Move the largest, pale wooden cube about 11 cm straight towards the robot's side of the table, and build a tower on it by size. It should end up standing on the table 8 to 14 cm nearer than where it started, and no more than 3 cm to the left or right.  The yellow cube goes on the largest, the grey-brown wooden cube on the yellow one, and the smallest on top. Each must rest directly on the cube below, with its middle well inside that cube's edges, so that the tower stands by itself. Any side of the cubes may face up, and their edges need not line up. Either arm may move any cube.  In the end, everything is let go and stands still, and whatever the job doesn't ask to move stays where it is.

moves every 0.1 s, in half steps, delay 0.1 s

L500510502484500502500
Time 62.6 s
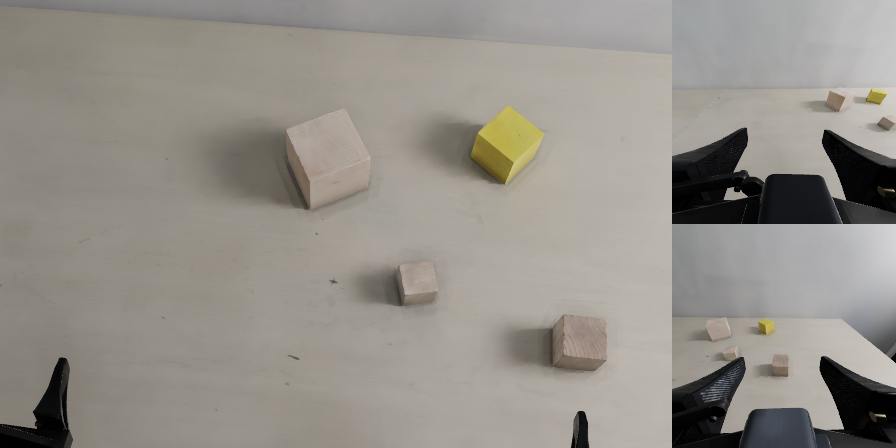C565 R572690285509523597600499491100 L426693302507530595600505492100

L498518504468500504500
L501508512459500507500
L502488518459500507500
L516468532461508509500
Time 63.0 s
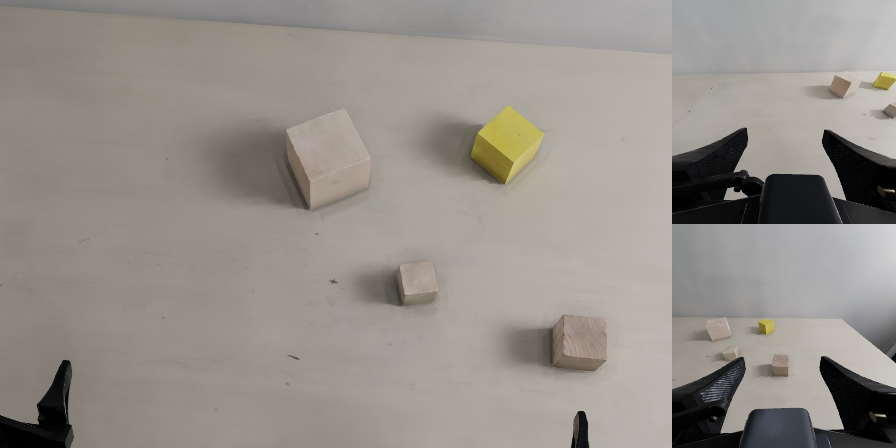C565 R572690285509523597600499491100 L425696302505548588599506491100

L525460543461514511500
L541454560465522512500
L550452569467528512500
L566456583471532509500
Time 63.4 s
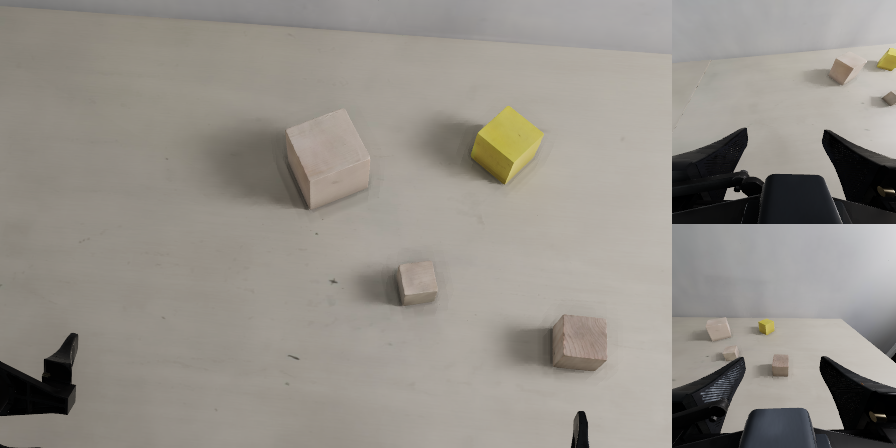C565 R572690285509523597600499491100 L429691309507567574598510482100

L575458592473536509500
L584466599477538509500
L588472602479538507500
L595482604483540506500
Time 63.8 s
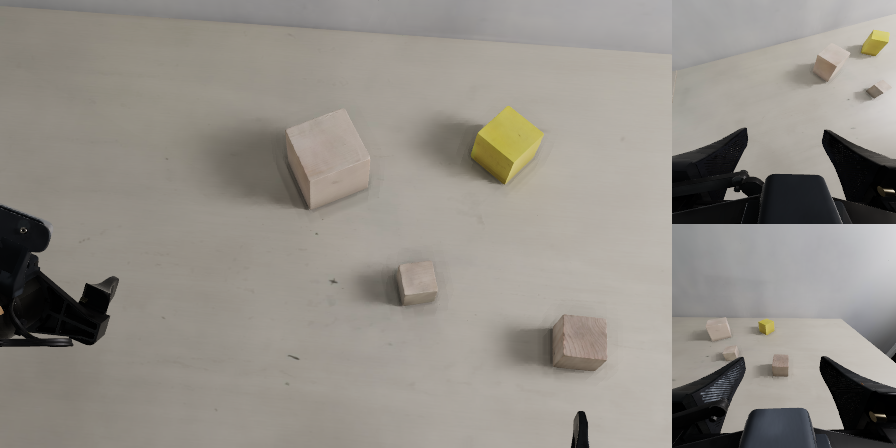C565 R572690285509523597600499491100 L440685324515579560592511462100

L597492604484538504500
L600498599488538503500
L602504597490538501500
L603514593490538501500
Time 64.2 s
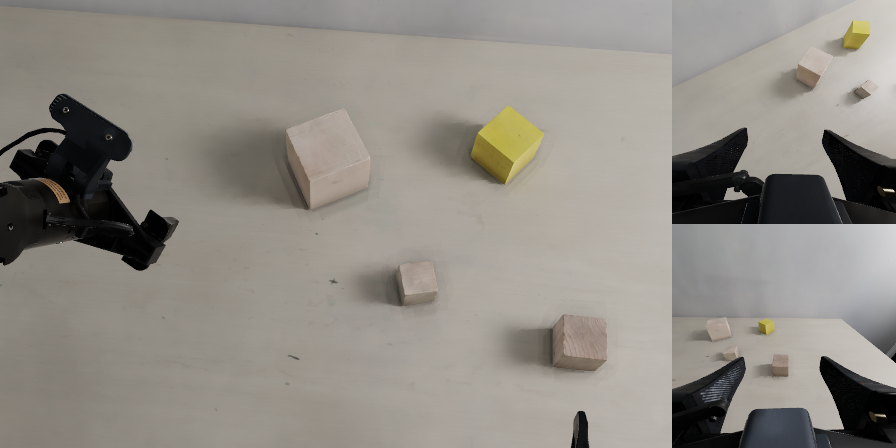C565 R572690285509523597600499491100 L454685341523585548582510443100

L605522590492538499500
L608530584494536497500
L608536580496536496500
L609544574498536496500
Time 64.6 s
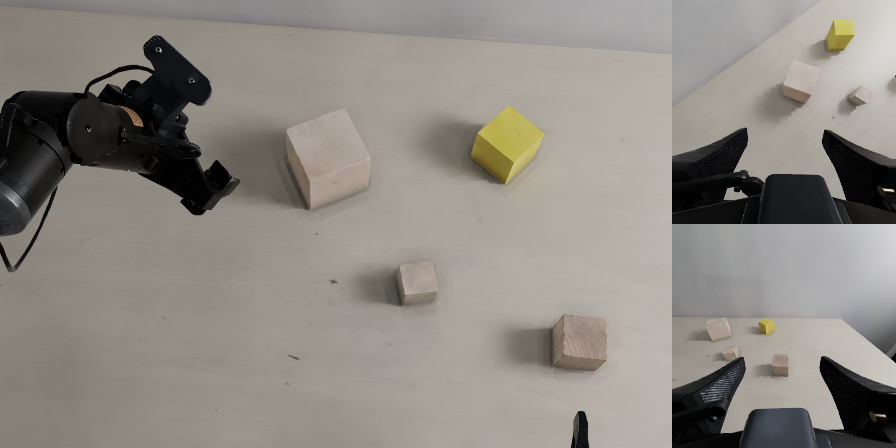C565 R572690285509523597600499491100 L470691357532587538568507427100

L609550570498536496500
L608558562499536494500
L607562556499536494500
L593558541501532494500
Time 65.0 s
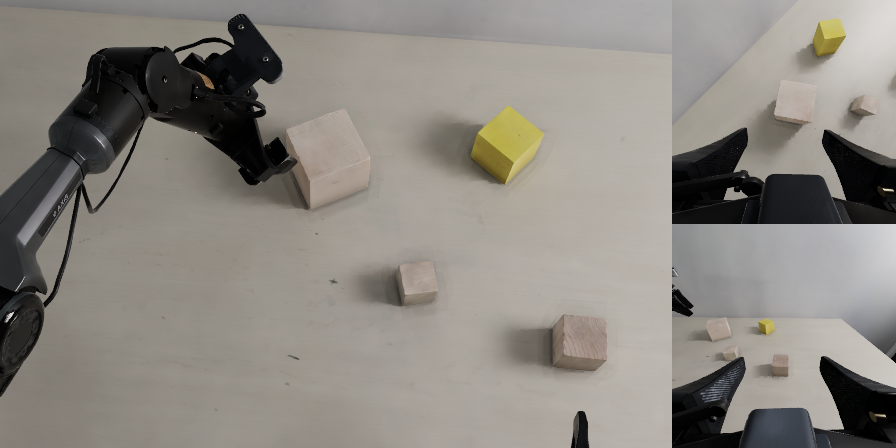C565 R572690285509523597600499491100 L484700368538587531555505417100

L582550529501528494500
L554526514501518494500
L533506504500510496500
L518492498
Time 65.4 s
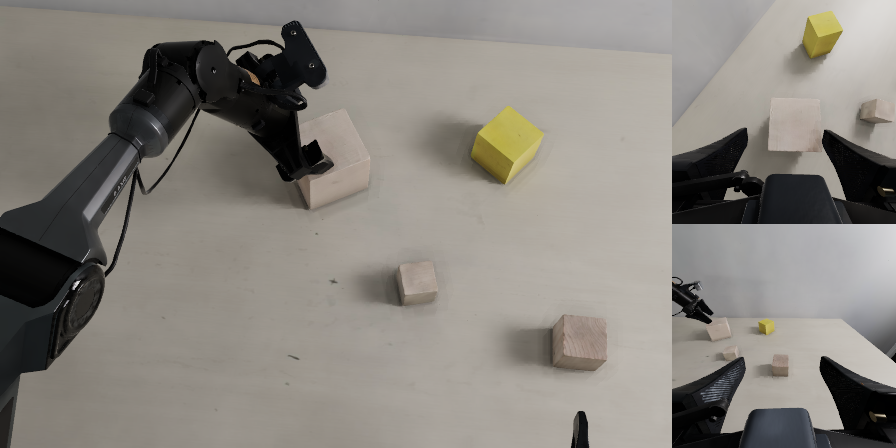C565 R572690285509523597600499491100 L496711374544587524542504410100

L514488496
L514490496
L514490496
L512492497
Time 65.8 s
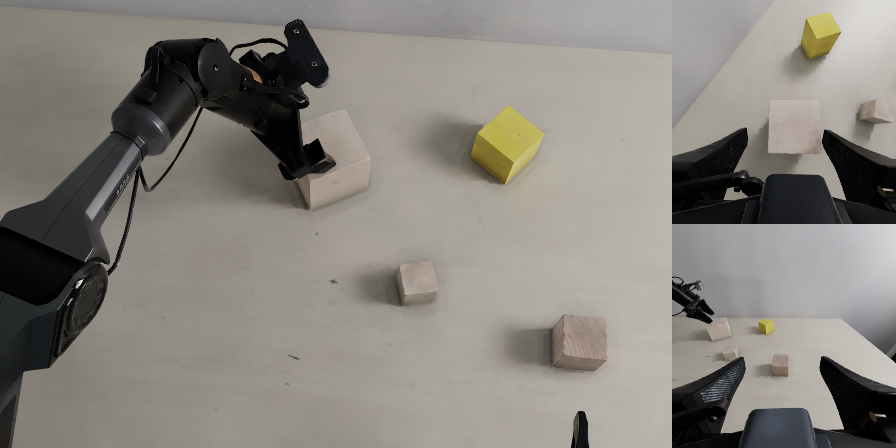C565 R572690285509523597600499491100 L497711374545586523541503409100

L508496497
L504500498
hold
hold
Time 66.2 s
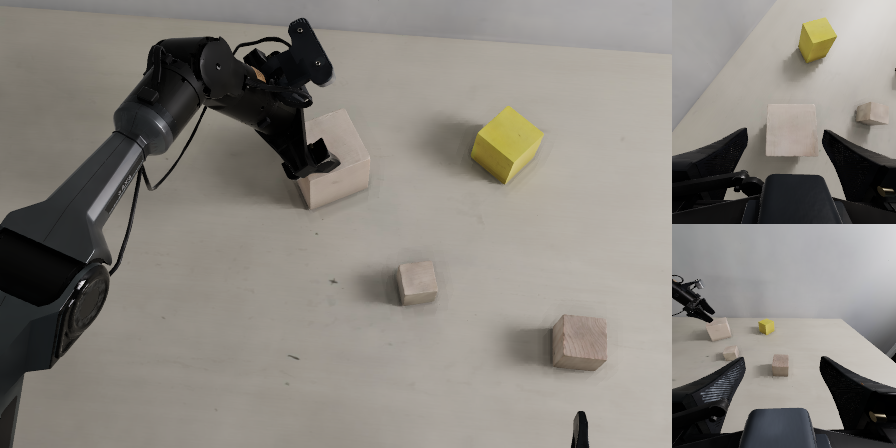C565 R572690285509523597600499491100 L498710374546586523541503409100

hold
L507520495
L515540488
L519556490
L520562496
L515556504
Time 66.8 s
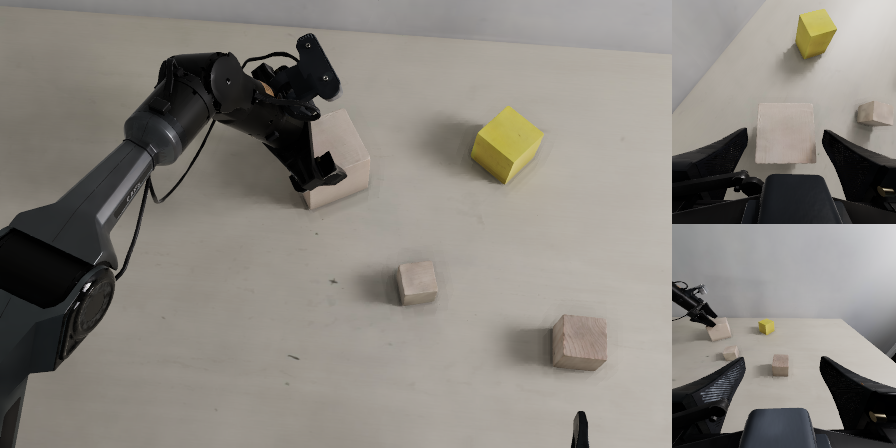C565 R572690285509523597600499491100 L500714372546586522540502408100

L511548507
L507538507
L505530505
L502518504
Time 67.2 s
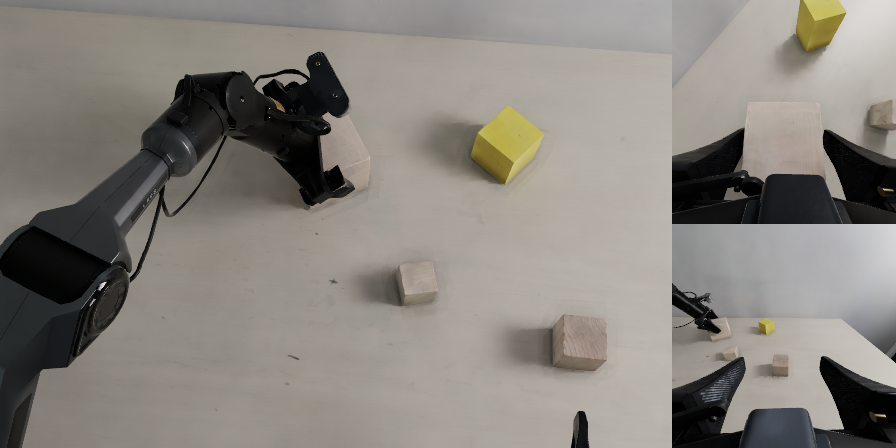C565 R572690285509523597600499491100 L503723372546586522540502408100

L500510504
L498506502
L498504502
L498504504
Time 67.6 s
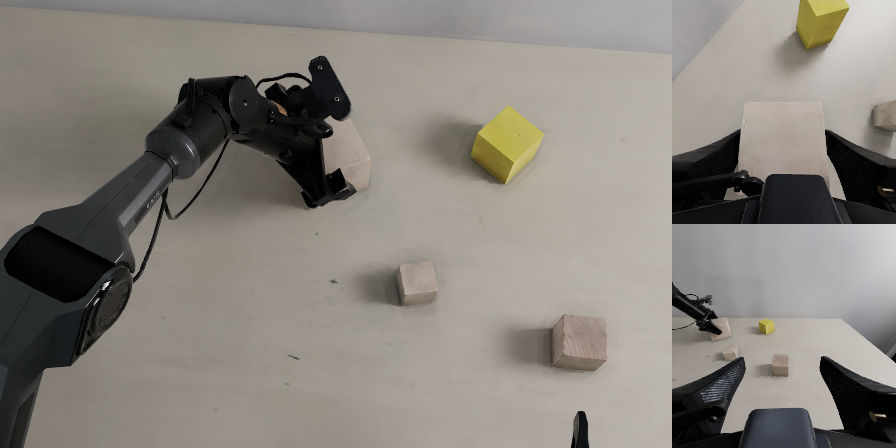C565 R572690285509523597600499491100 L503724372546586522540502408100

L496504502
L498504502
hold
hold
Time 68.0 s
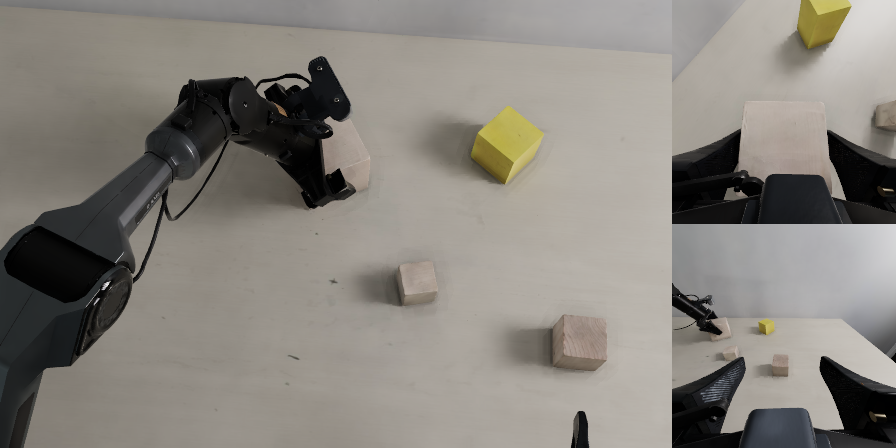C565 R572690285509523597600499491100 L503725372546586523540503409100

hold
L498500500500500498466
L498500500500500498466
L498500500500500498480
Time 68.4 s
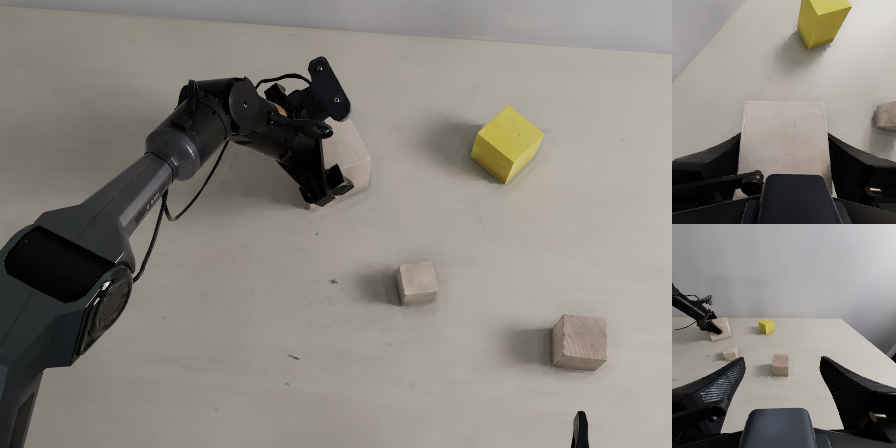C565 R572690285509523597600499491100 L503725372546586523540503409083

L498500498498498500488
L498500500498498500488
L498500500498498500488
L497480492
L496462484
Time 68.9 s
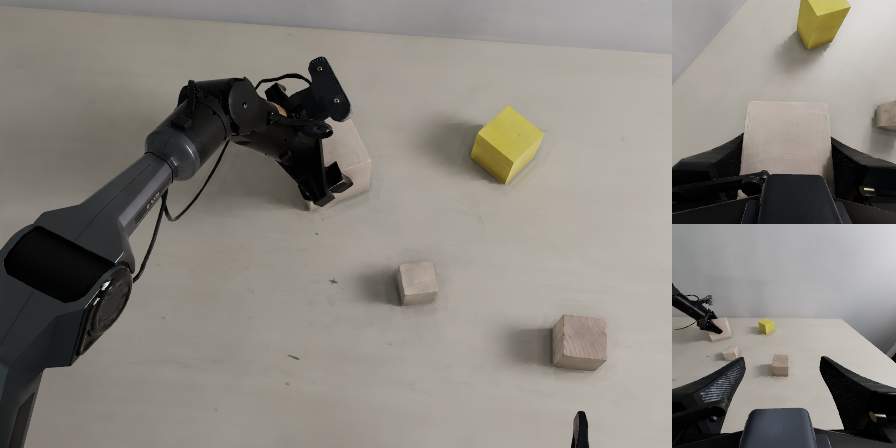C565 R572690285509523597600499491100 L503725372546586523540503408079

L494460446
L492460416
L494468398506504497490
L502476397509504495490
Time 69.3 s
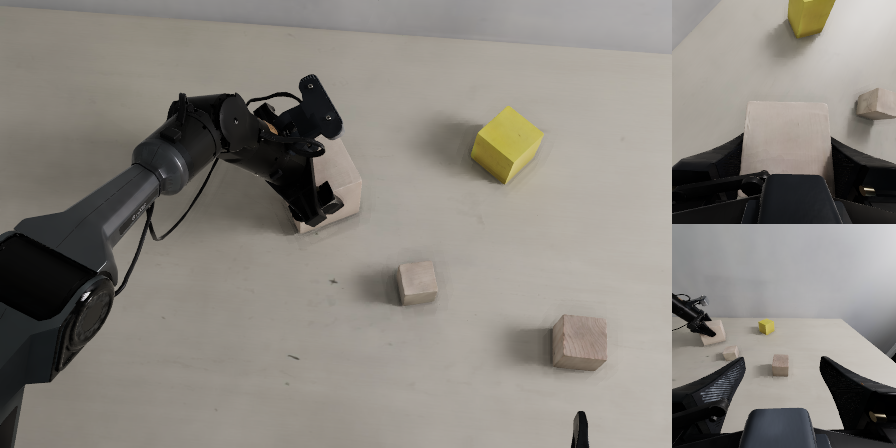C565 R572690285509523597600499491100 L500724364544588520542499409079

L504480417511504495490
L505480437511502495490
L506478469512502497490
L507476491510502497490
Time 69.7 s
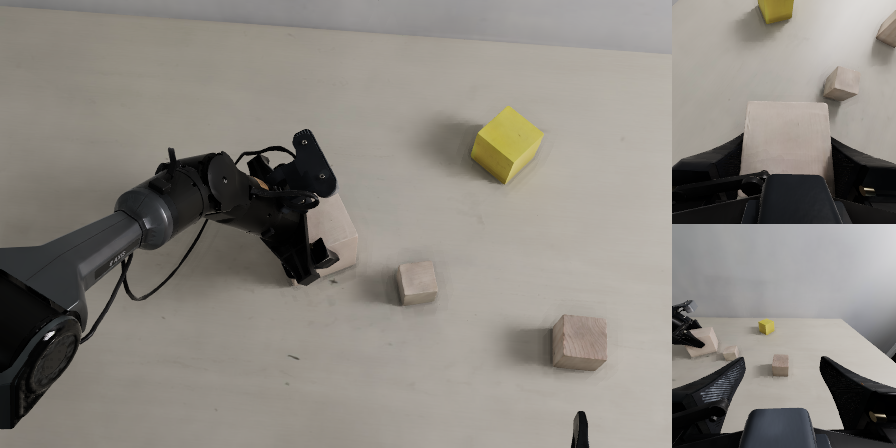C565 R572690285509523597600499491100 L499724346545587519540499408079

L509474505510500497490
L509474509508500497490
L509474509507500495490
L511474509507500495490
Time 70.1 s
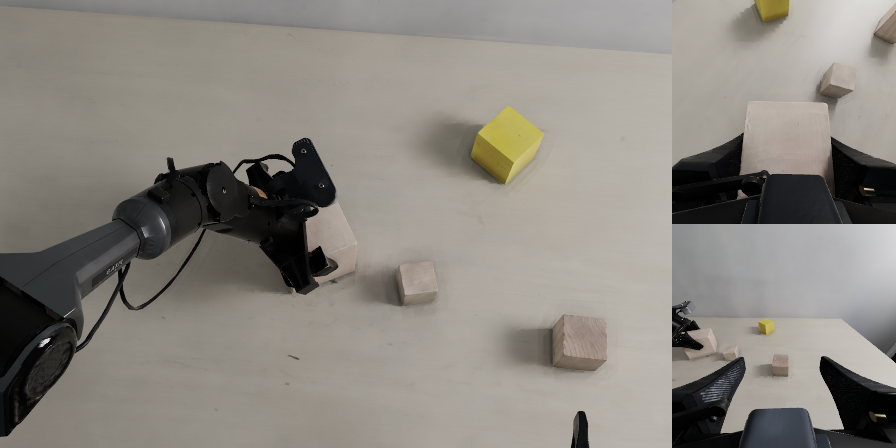C565 R572690285509523597600499491100 L499724345545587520540500408079

L509476509508502497490
L507482507
L505490505
L502494504
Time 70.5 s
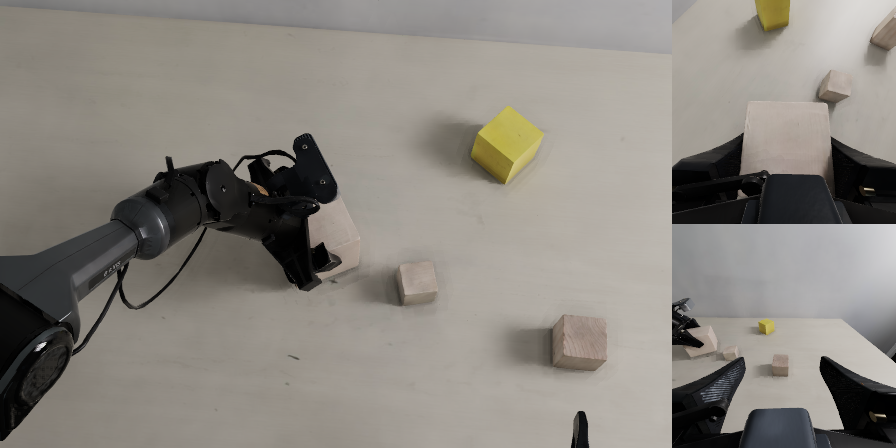C565 R572690285509523597600499491100 L500722345546586522540502409079

L500496502
hold
hold
hold
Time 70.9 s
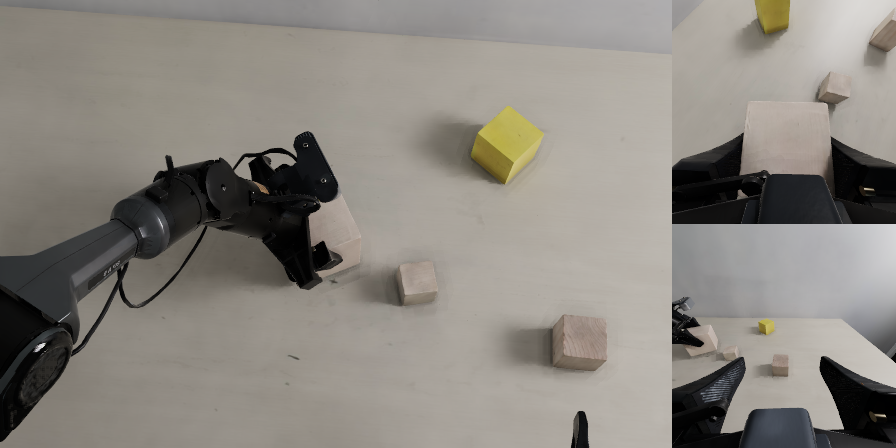C565 R572690285509523597600499491100 L500721345546586522540502408079

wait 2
L500510502
L502518502
L502522502
L502526500
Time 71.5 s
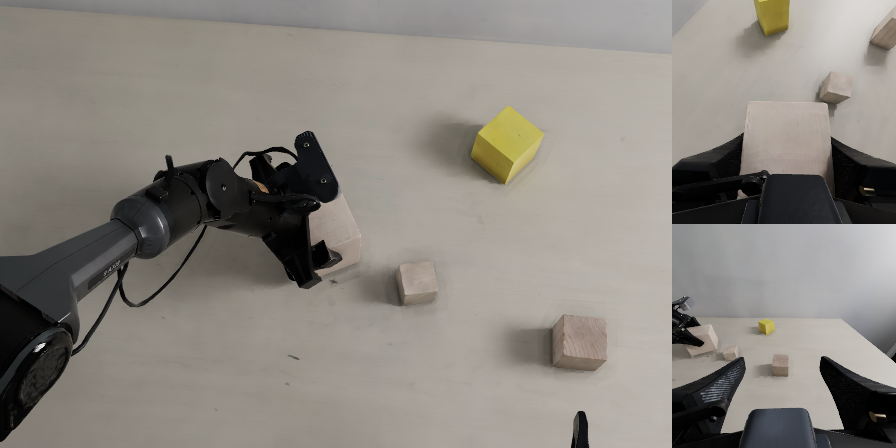C565 R572690285509523597600499491100 L500721346546586523539504408079

L502528498
L500528496494498501490
L499524494494498501490
L497520494494498501490
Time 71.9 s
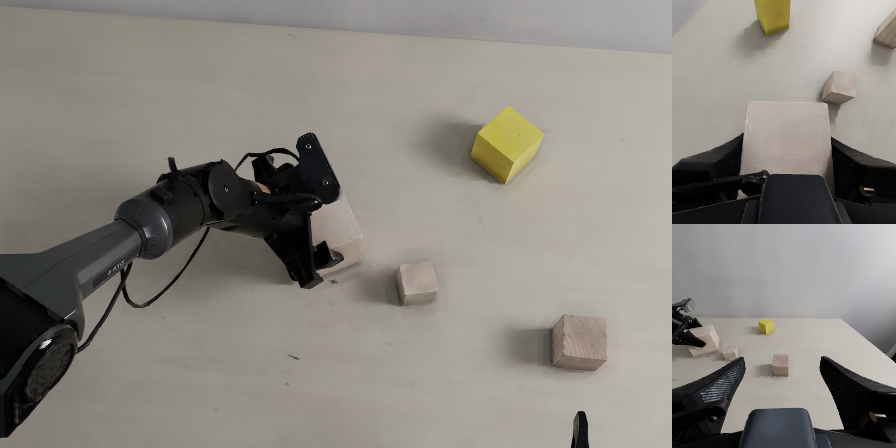C565 R572690285509523597600499491100 L500723347547585524539504408079

L497516494
L497516494
L497516494
L497516494
L497514494
L498512496
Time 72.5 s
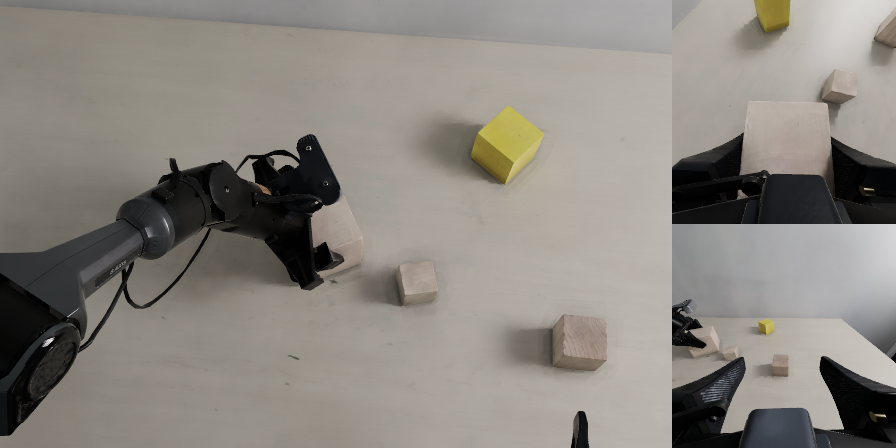C565 R572690285509523597600499491100 L500724347547585523539504408079

L498508498
L500504498
hold
hold
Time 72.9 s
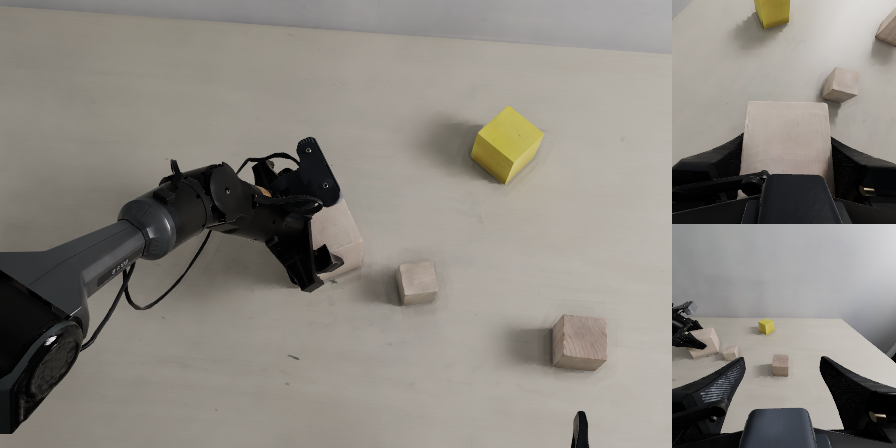C565 R572690285509523597600499491100 L500725346546586522539503408079

R500512504484500500500 L500500500500498500522
R501522508468500502500 L500500498500500500522
R502518516458500501494 L500500498500500500514
R503504522454500501494
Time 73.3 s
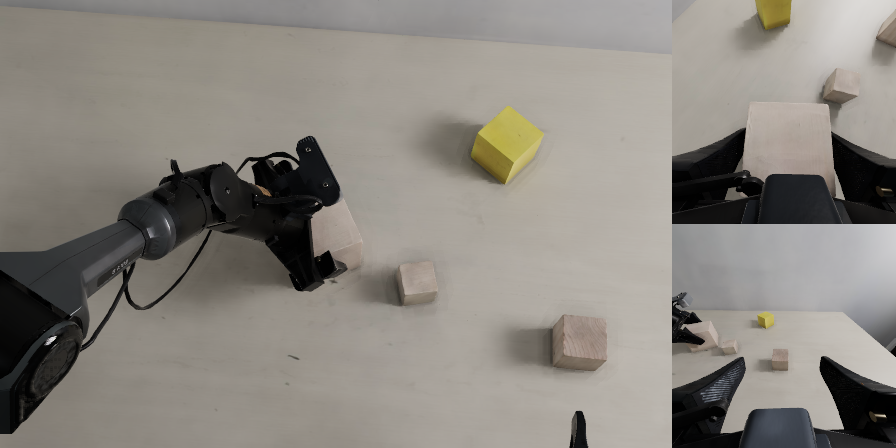C565 R572692285509530595600499491100 L500725346546586523540503408098

R500490536453496497494 L491476495
R497480547455492493500 L485450492
R494474565457484491500 L466418484500496500500
R489472578458480489500 L449398478502490500500
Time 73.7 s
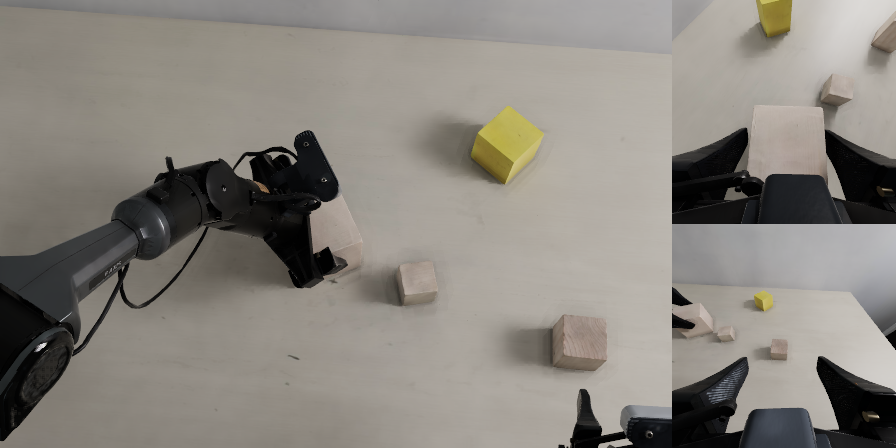C565 R572690291508557582600495494092 L500719346547585524540504409099

R483474599461474490500 L429396474504480500500
R483476613463472492500 L416400472506472499500
R480486625467468492500 L405412465508466497500
R479492629471466495500 L401422459508462497500
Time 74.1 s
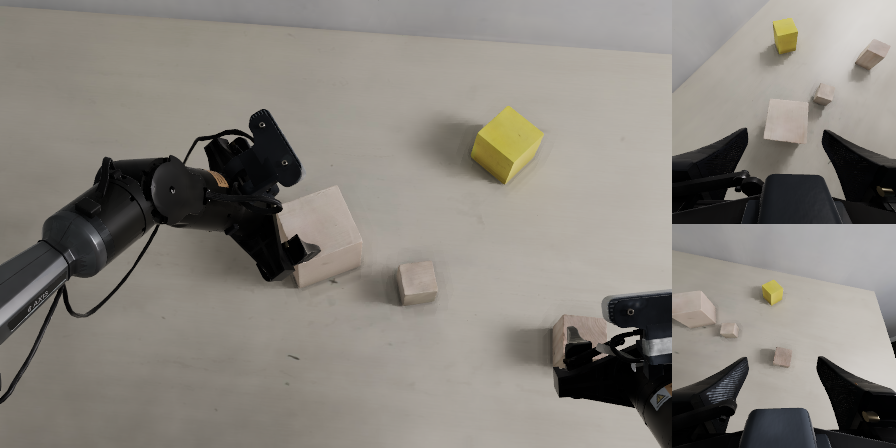C565 R570685304502572570599490507092 L492702343546583531548506412099

R481504633477466497500 L396430454509460493500
R481514633480466498500 L394434454513458490500
R481522633486466500500 L394442452515456488500
R481532629488466501500 L395450448517456488500
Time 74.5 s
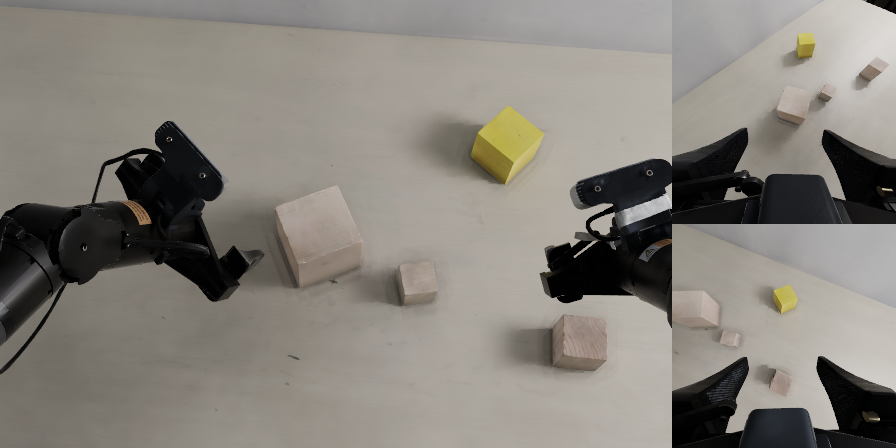C565 R566686330491582556595491530092 L474687333541578547568509427099

R483542627490468503500 L399462443516458486500
R482548625492468503500 L401470441518460484500
R484558621495468505500 L406482440520462482500
R483564617496466504500 L410488440522462479500
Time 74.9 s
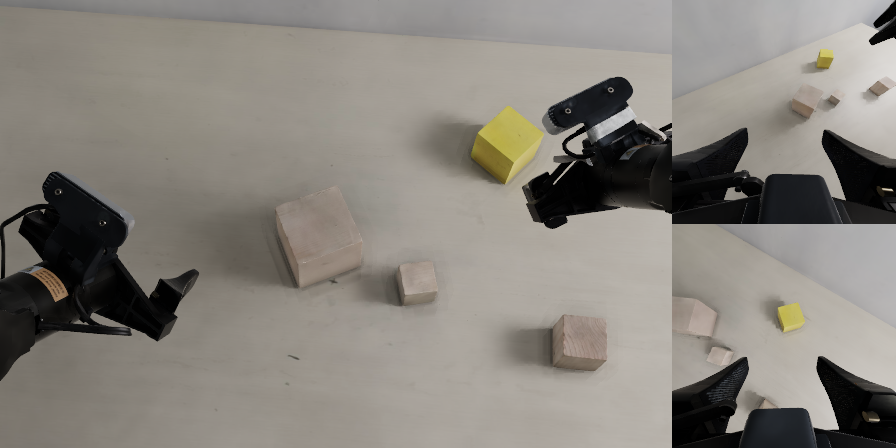C565 R564693352480585549588494547092 L458680323535569563583508445099

R482574609499466506500 L416500437526464479500
R482580603501468506500 L422508437528468479500
R485574582501472506500 L432520435532474478500
R488566566503476506500 L442526434534480478500
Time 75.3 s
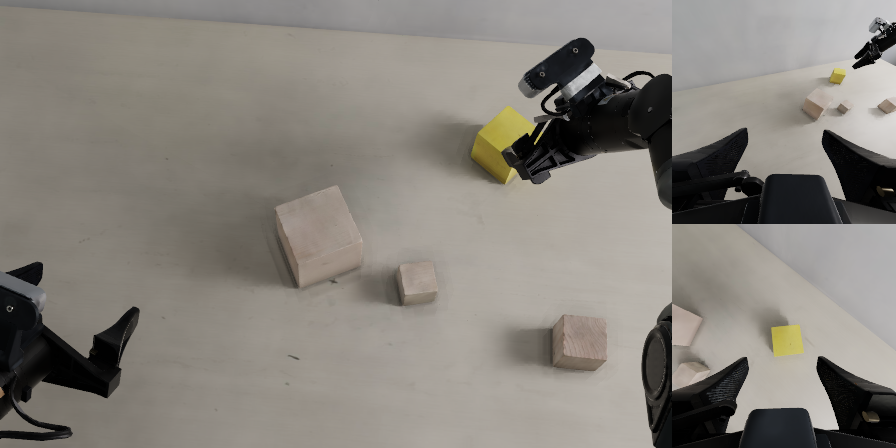C565 R561704369470585544579496561092 L446679313530557577592504461099

R494540537500484504500 L459534442538488479500
R498518516500492502500 L470544451536494484500
R500502504 L483528474525496491500
R502496502 L491510491514496496500
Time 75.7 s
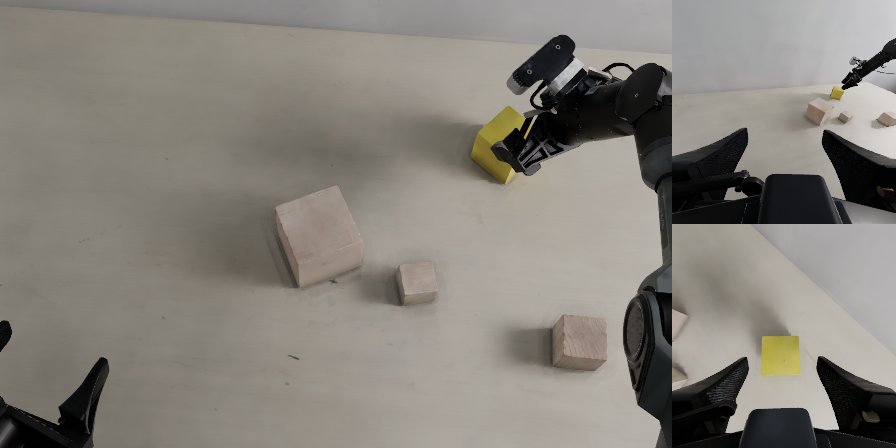C565 R559714377464584541573498568092 L439686301530534589595499469099

L494496503506498501500
L495492505
L496496502
L496496502
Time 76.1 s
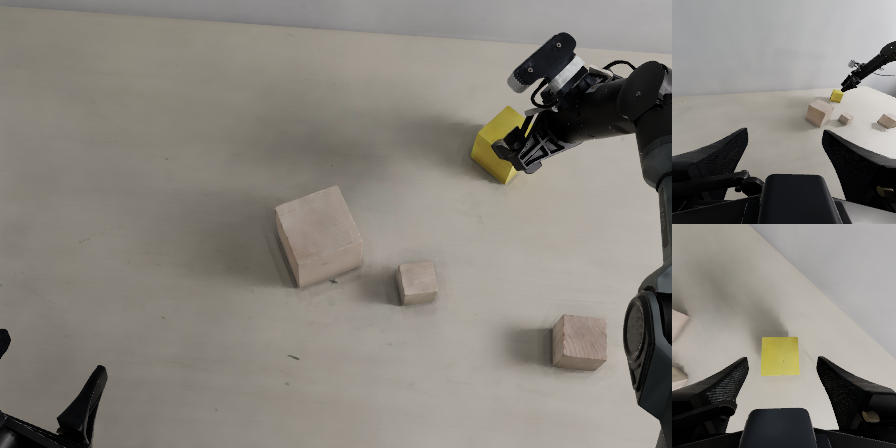C565 R560713378464584541573497569092 L438686300530531590595499469099

L496496502
L498498502
hold
hold
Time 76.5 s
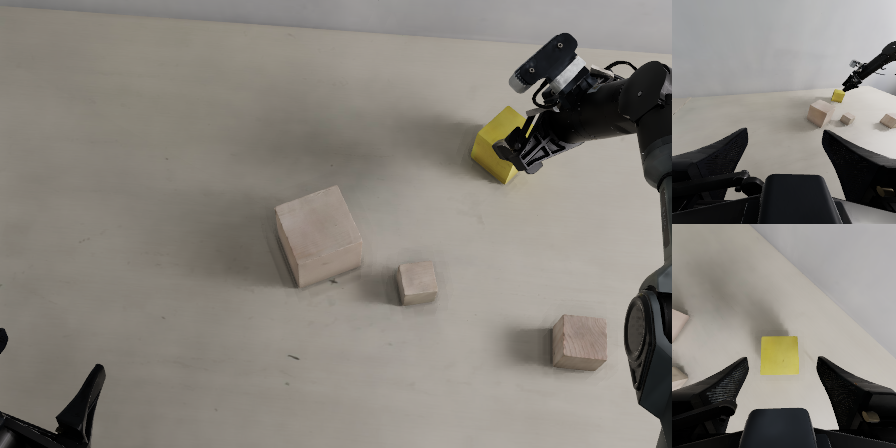C565 R560713378464584541573498569092 L438686301529530591595500470099

hold
hold
R492520501
R486540504500498502500
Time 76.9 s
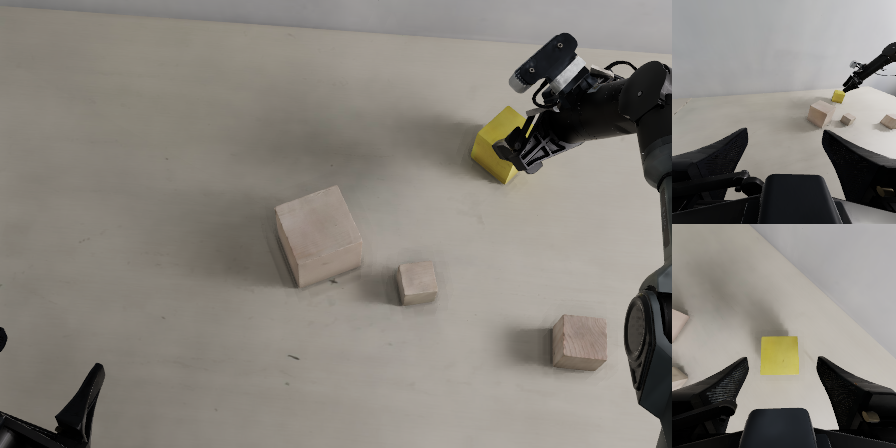C565 R560713378464584541573498569092 L438686301529530591595500470099

R483556506
R483564510
R487558512
R487548512
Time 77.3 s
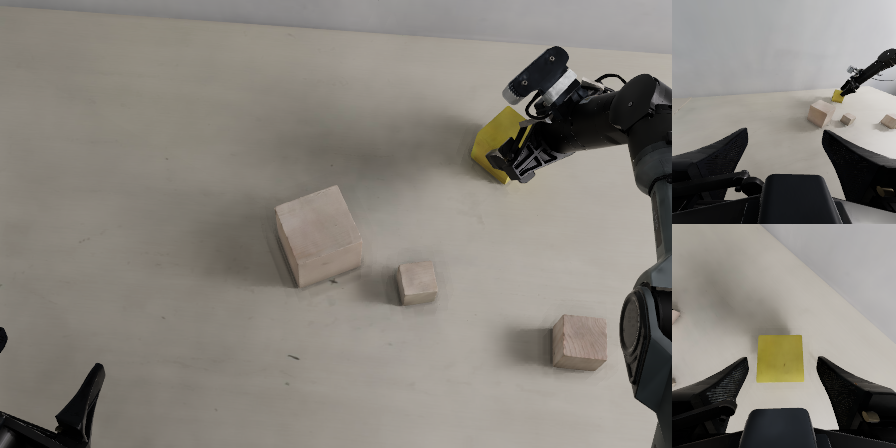C565 R559721378462583540572499569092 L438686301529530591595500470099

R487536510
R489530507
R493520505
R494512503
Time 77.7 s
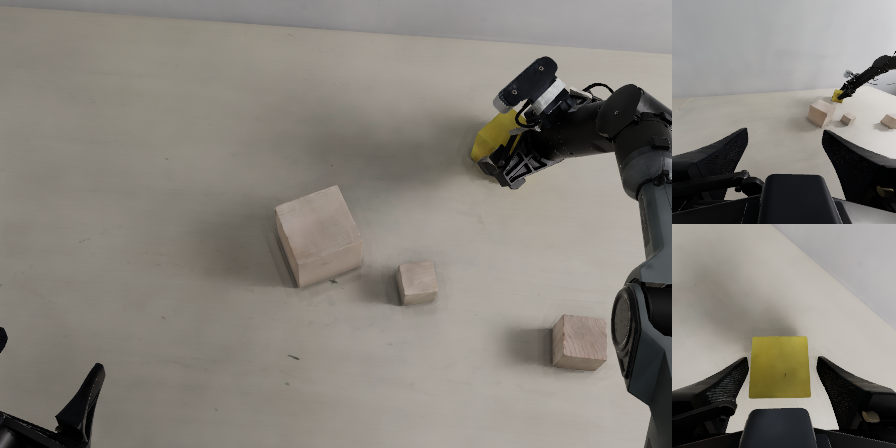C565 R557726379462583540572499569092 L438686301529530591595500470099

R496508502
R496506500
R496506500
R496506500
R496502502
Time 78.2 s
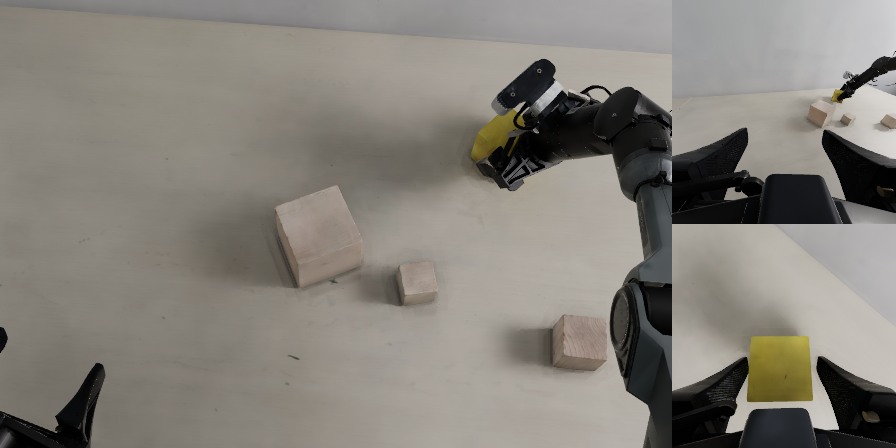C565 R557727379462583540572499569092 L438686301529530591595500470099

hold
hold
hold
hold
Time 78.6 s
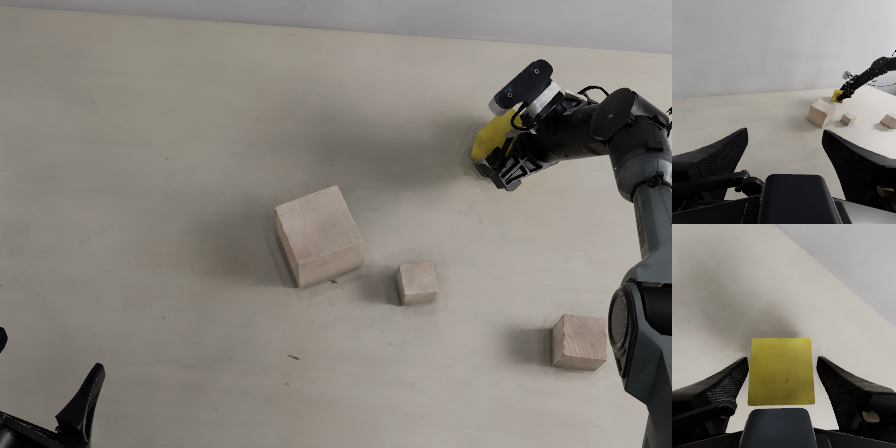C565 R557728380463583541572498569092 L438686301529530591595500470099

R500500500500500500460
R500500500498500500460
R500500500500500500468
R500500500500500500486
